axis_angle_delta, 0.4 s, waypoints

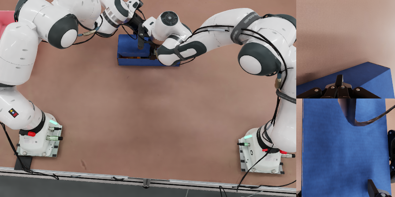R 455 28 78, 24 22 -95, 97 6 26, 89. L 563 32 61, 0 -67 -75, 6 -74 66, 0. Camera -302 3 1166, 39 1 -92, 7 -100 2

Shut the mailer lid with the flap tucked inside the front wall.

right position: -0.5 -0.5 -1.0; rotation: -0.03 1.00 -0.03 11.0
left position: -0.4 -0.2 -0.1; rotation: -0.28 0.69 -0.67 0.5; gripper: 0.0
